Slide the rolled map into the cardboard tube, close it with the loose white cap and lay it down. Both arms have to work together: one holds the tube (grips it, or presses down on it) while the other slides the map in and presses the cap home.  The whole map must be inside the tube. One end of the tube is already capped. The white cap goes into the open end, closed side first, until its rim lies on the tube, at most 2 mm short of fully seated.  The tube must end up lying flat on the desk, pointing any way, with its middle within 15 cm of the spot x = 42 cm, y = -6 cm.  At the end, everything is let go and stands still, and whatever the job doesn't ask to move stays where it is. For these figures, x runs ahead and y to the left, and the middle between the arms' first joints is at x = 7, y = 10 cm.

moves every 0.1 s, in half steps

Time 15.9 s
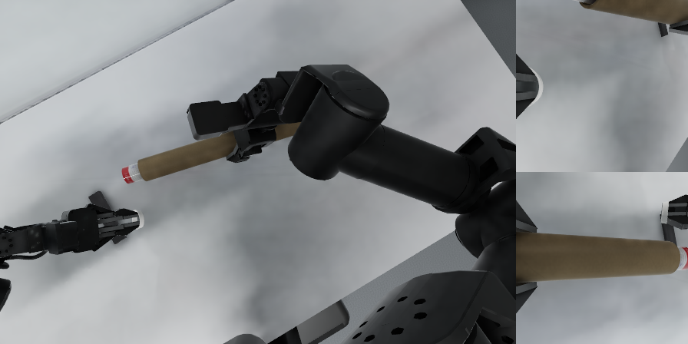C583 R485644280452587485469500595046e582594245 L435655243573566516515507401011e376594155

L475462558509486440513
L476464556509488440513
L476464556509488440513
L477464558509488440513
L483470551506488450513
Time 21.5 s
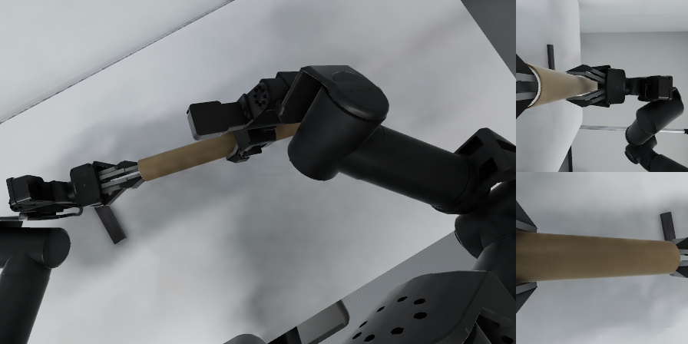C583 R485644280452587485469500595046e582594245 L444642266595500530530500405011e398611173

R497498495500498502490 L506500500502500500512
R499500498500500500490 L502500500500500500512
R501500502 L496502501500500500512
L494500500500498500512
R501500502 L494500500500498500512
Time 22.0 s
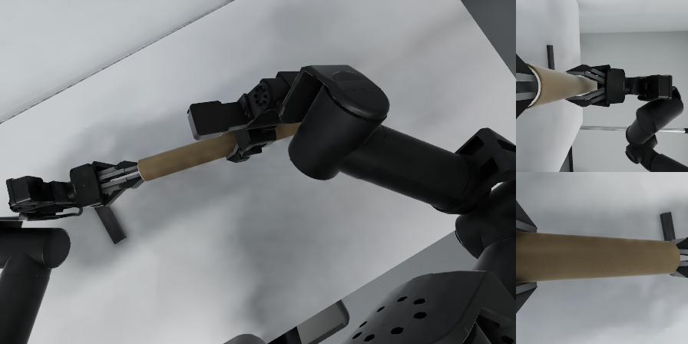C583 R485644280452586485469500595046e582594245 L444641266595500531531500405011e398611173

L496502501500498500512
L496502501498500500512
L496502501498500500512
L496502501500498500512
L496502501500498500512
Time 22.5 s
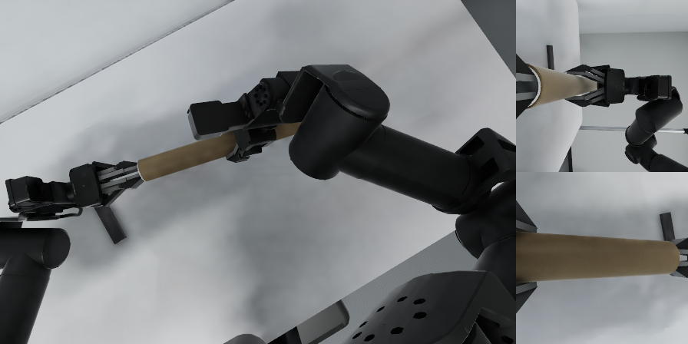C583 R485644280452586485469500595046e582594245 L444641266595499531531500405011e398611173

L498502501500500500512
L498500501500500502512
L498500501500500502512
L498498501500500500512
L500498500500500500512
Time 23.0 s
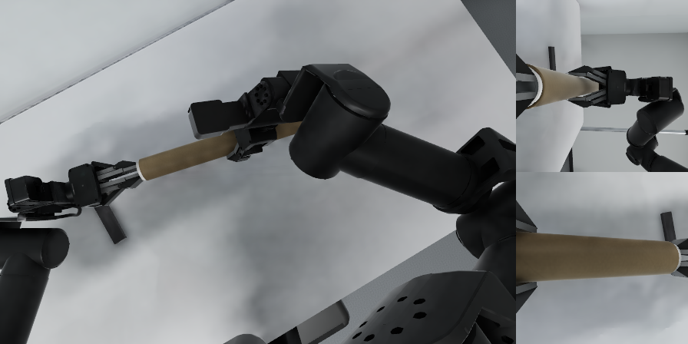C583 R485644280452587485469499595046e582594245 L443642266595500531531500405011e397611173

L502498500500500500512
L504498499500500500512
L504500499500500500512
L502500499500500498512
L502500499500502498512
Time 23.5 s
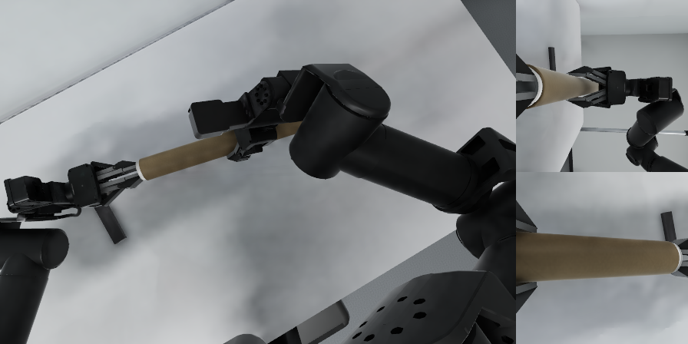C583 R485644280452587485469500595046e582594245 L443642266595500531531500405011e397611173

L502500499500502500512
L502498500500500500512
L500498500500500500512
L500500500500500500512
L500500500500500500512
L498500500500500500512
R499500498 L499500498500500500512
L499500498500500500512
L498500500500500500512
L490500498500500500512
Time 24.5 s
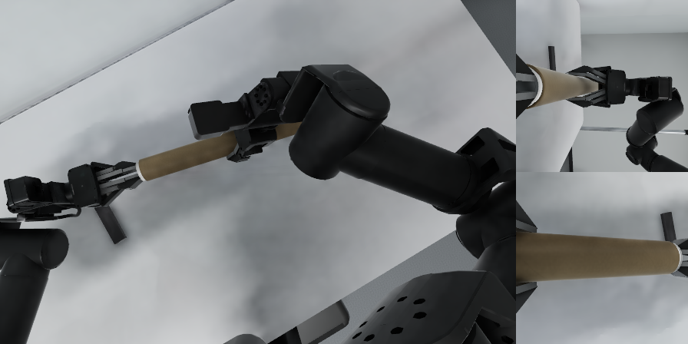C583 R485644280452587485469500595046e582594245 L443642266595500531531500405011e397611173

L485500494500500500512
L483500496500500500512
L481502495500500500512
L486502497500500500512
L492502500500498500512
